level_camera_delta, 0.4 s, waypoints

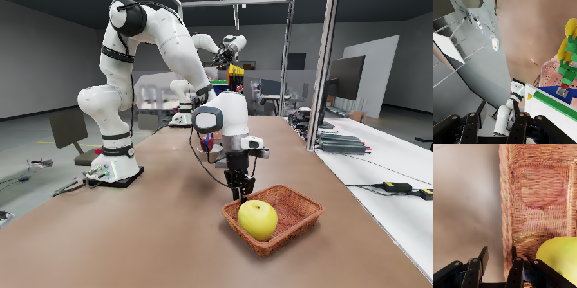R 80 394 590, 8 99 -14, 53 -16 -83, 38. L -8 -77 1620, -64 57 -51, 75 61 -26, 43. Camera 454, 0 32 95, 100 0 0

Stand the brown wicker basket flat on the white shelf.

R513513492499499499497 L500500500500500500501
